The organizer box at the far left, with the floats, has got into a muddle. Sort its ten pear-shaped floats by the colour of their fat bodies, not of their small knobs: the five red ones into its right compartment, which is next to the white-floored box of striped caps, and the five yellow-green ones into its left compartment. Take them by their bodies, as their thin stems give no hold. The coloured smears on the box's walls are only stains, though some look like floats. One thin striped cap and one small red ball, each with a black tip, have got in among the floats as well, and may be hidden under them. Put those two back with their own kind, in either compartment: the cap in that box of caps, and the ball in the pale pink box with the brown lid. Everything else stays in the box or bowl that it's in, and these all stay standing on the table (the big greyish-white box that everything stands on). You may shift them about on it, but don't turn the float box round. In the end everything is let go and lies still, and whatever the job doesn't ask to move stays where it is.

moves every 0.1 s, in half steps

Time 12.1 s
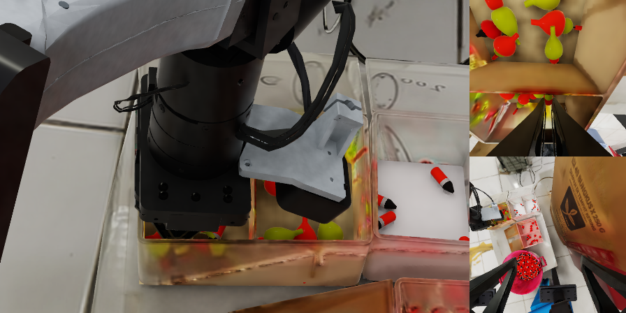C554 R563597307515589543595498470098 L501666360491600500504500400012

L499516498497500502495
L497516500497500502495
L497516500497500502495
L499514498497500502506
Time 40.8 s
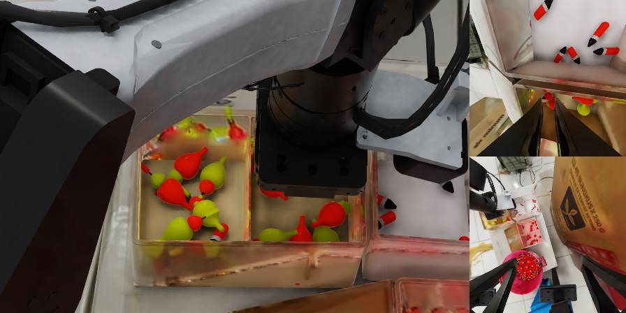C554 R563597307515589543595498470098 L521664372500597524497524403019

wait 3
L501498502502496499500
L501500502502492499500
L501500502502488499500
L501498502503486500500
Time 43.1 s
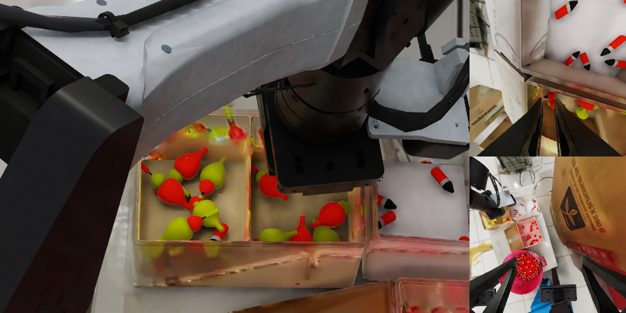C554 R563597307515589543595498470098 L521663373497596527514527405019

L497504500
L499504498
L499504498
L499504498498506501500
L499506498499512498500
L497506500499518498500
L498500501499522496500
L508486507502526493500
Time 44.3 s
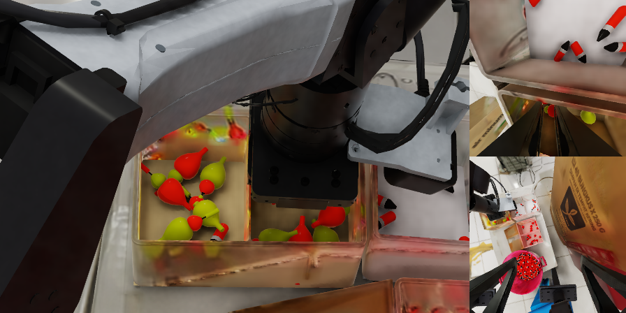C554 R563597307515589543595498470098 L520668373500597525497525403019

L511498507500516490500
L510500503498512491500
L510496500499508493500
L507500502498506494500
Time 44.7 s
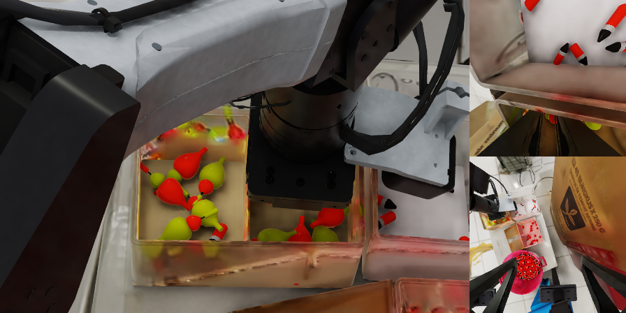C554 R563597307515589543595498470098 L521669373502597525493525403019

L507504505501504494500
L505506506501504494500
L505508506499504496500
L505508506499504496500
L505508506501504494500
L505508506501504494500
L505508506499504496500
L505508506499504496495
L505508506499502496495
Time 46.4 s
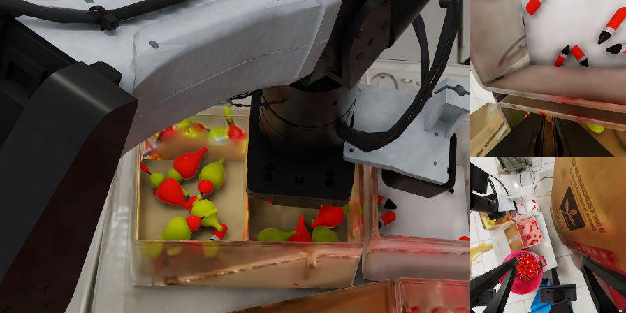C554 R563597307515589543595498470098 L521669373505597525492525403013

L501506502
L501506502
L501506502
L501506502
L501506502
L501506502
L501506502
L501506502
L501506502
L501506502
L501506502
L500492497
L499478496
L499458488
L496436482
L493408475
L494380469
L493370472
L497368480506498495500
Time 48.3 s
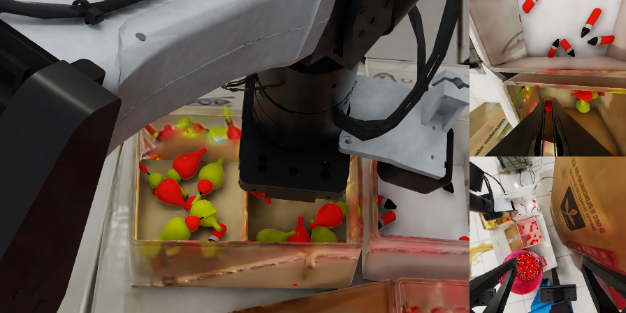C554 R563597307515589543595498470098 L520663371503598522492522403013

L500392484508498494500
L502416486506498495500
L502434486505498496500
L503436488505498496500
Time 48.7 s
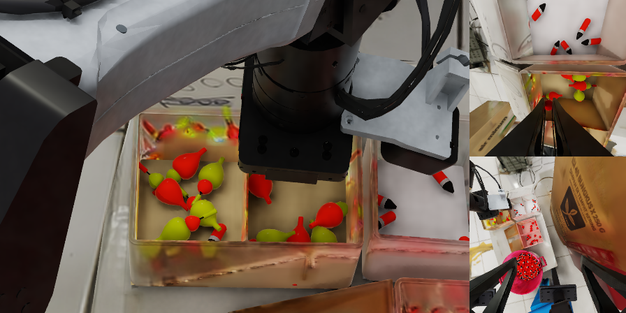C554 R563597307515589543595498470098 L519659371503597522492522403013

L505436491506498495500
L507436492506498495500
L506440495508500494500
L506452498508500494500
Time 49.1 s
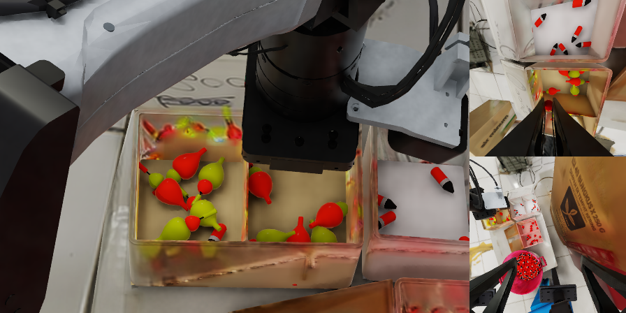C554 R563597307515589543595498470098 L520653369504597524492524403013

L502474499
hold
L497514500
L498516501
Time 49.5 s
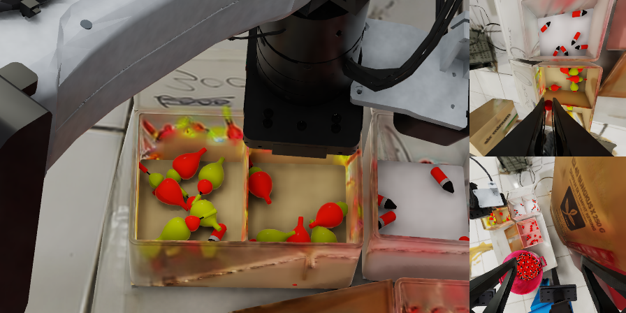C554 R563597307515589543595498470098 L520649369506596526493526404013

L498514501
L498514501
L498514501
L498514501
L498514501
L498514501
L498514501
L498512501
L497510500
L497506500
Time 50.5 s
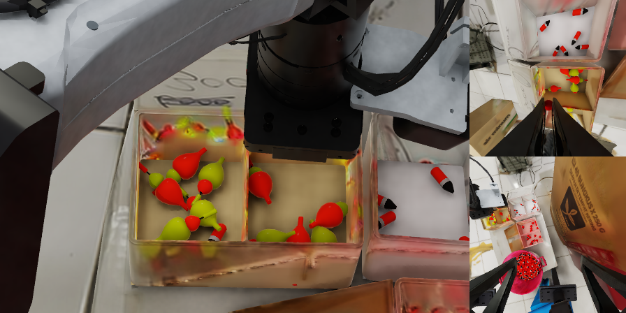C554 R563597307515589543595498470098 L520651369505597525493525404013

hold
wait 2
L509494488498500501500
L519488475497498502500
L534480453494498502500
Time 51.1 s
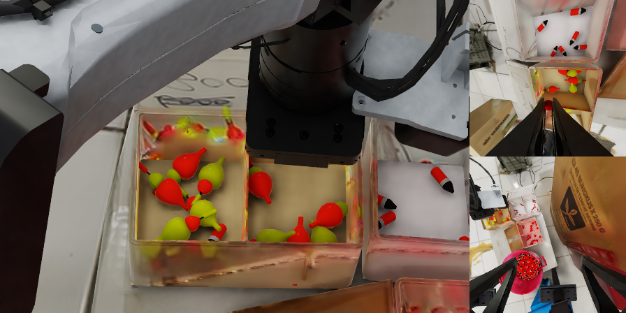C554 R563597307515589543595498470098 L521651368505597524492524403013

L548470434492496503500
L547466437494496502500
L545468434492492503500
L538476432491490505500
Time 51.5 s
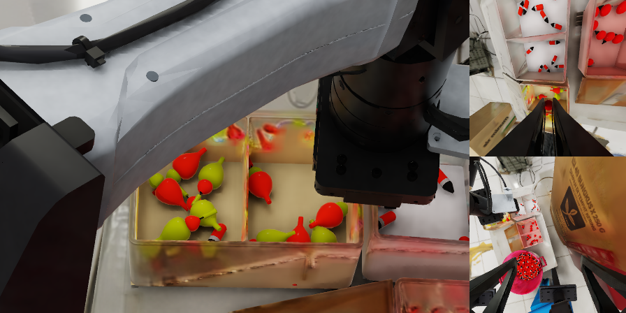C554 R563597307515589543595498470098 L530647358505597522491522403013

L538482429489490506500
L541490422488490507500
L544496420489490506500
L541500422489490506500
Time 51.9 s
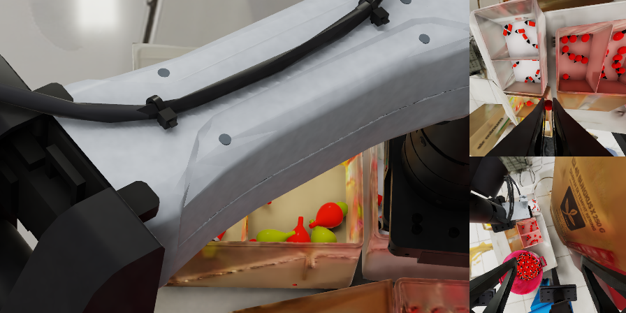C554 R563597307515589543595498470098 L539647347502598517492518402013

L533522436489490506500
L527540453491488505500
L516542469492488503500
L506546485495490504500
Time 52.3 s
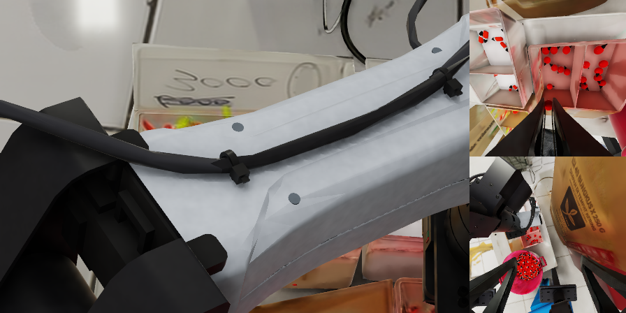C554 R563597307515589543595498470098 L543653340498599514495514401013

L503544495496494501500
L504540499
L506528501
L506522501
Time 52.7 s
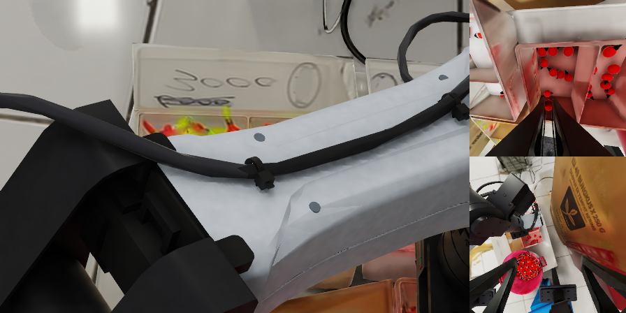C554 R563597307515589543595498470098 L543660340497599513496513401013

L506520501
L503520500
L502518499
L502516499
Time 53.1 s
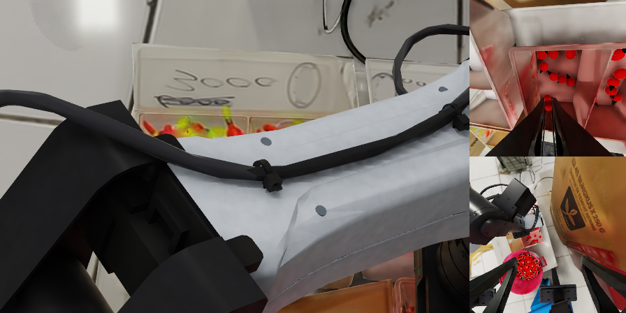C554 R563597307515589543595498470098 L543662340498599514496513401013

L502516499
L502514499
L502514496
L500512497
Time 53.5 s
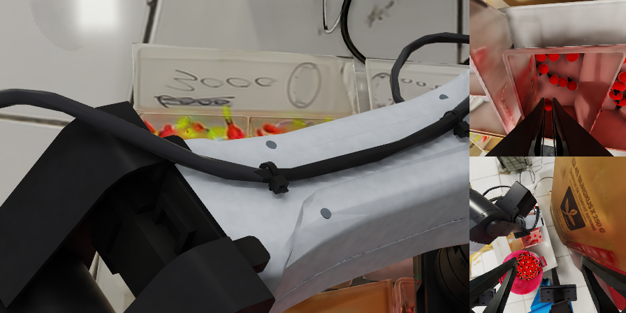C554 R563597307515589543595498470098 L544664340498599514496514401013

L499510496497498500514
L499506496497498500510
L499504496497498500506
L499502496
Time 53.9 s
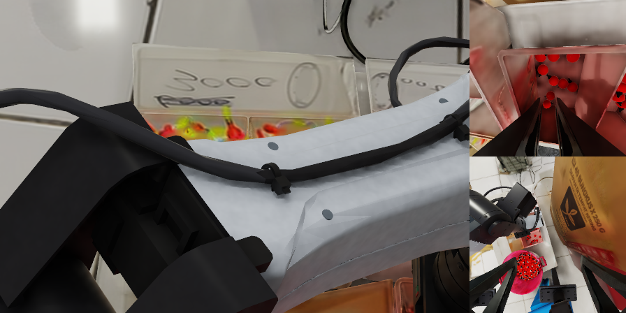C554 R563597307515589543595498470098 L544665340498599514496514401023

L499502496
L498502494
L499502496
L499502496
hold
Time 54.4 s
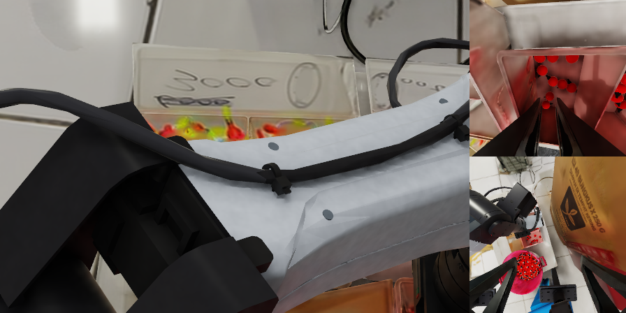C554 R563597307515589543595498470098 L544665340499599513496513401023

hold
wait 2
L499482498
L499464496
L491424495504498502500
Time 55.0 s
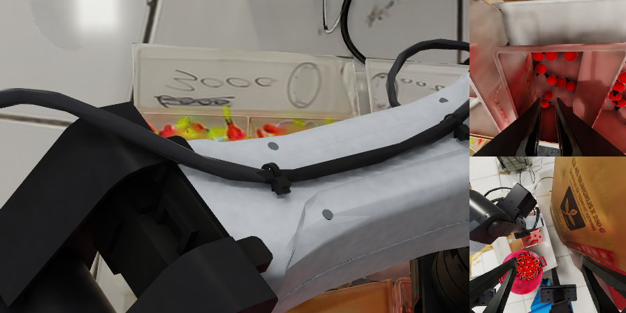C554 R563597307515589543595498470098 L543664339498599512497512401023

L486386498507496499500
L452374520511492501508
L419370536516490500508
L402388547517490502509
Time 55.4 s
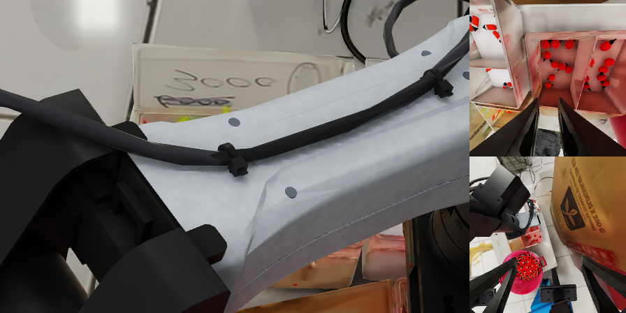C554 R563597307515589543595498470098 L538653341496599513501513401031

L395408557518490501505
L405434557518494501500
L437456537514500502500
L448464541517502499505
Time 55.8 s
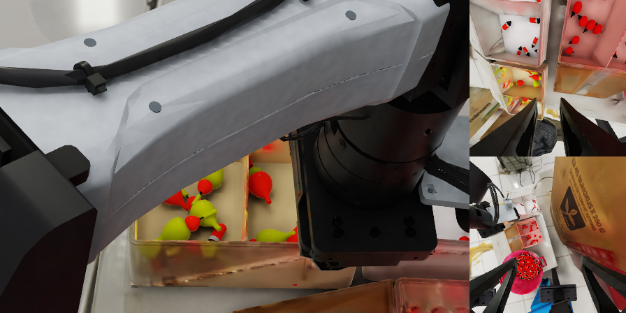C554 R563597307515589543595498470098 L523648348492598516508516402035

L446466548519502498505
L434466555520500497500
L450458550521500494500
L451466557523500494500
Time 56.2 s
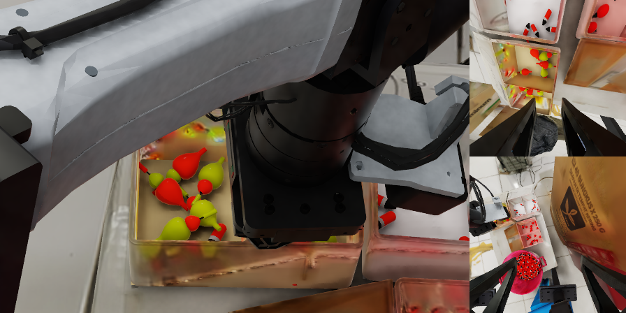C554 R563597307515589543595498470098 L513650354491598518510519402038

L453478557523502494500
L447488559523502497500
L454496561523500497500
L461496561525500496500
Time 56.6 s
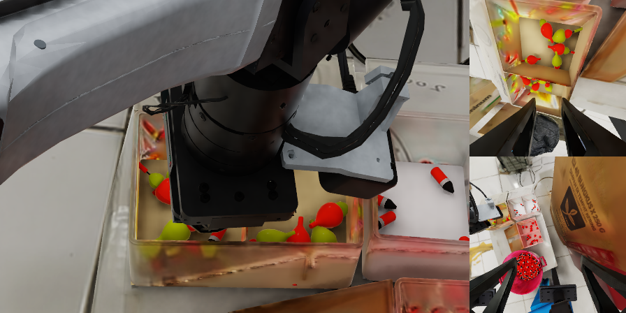C554 R563597307515589543595498470098 L504655360489597520513521403038

L475492553523502494500
L489480541522504495500
L497476538521502494500
L500476533521502494500
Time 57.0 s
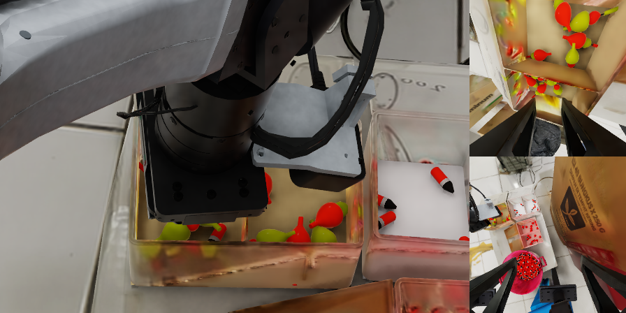C554 R563597307515589543595498470098 L502659363490597524514525404038

L497482528518502496500
L495482527516502498500
L497476528516502498500
L497478525514502499500
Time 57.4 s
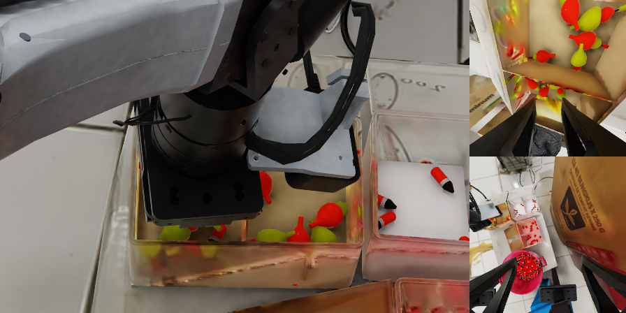C554 R563597307515589543595498470098 L502661365491596526514527405038

L496484521513502500500
L496488521512502499500
L495488519510502500500
L495484519510502500500
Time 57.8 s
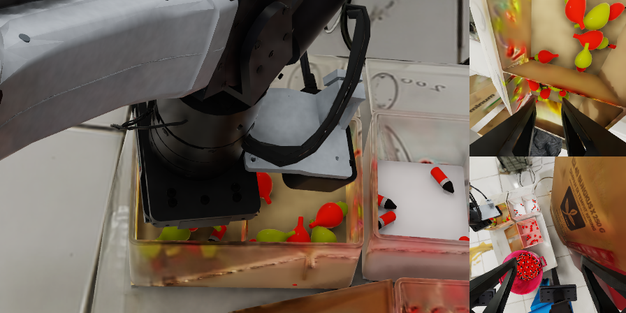C554 R563597307515589543595498470098 L501662366491596528515529405038

L498482517510502500500
L498482514508504501500
L497482512508504501500
L497482512507502502500
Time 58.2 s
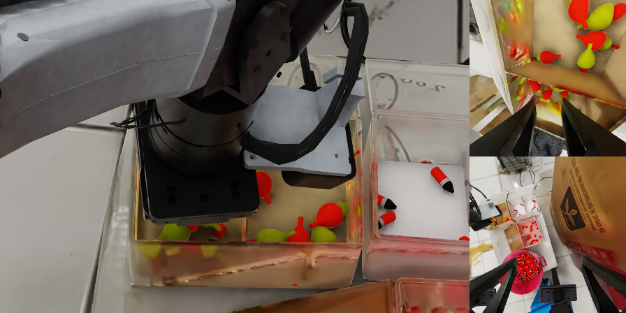C554 R563597307515589543595498470098 L501662367492595529514529405038

L497482510507502502500
L499482508506502501500
L501484507
L502484506
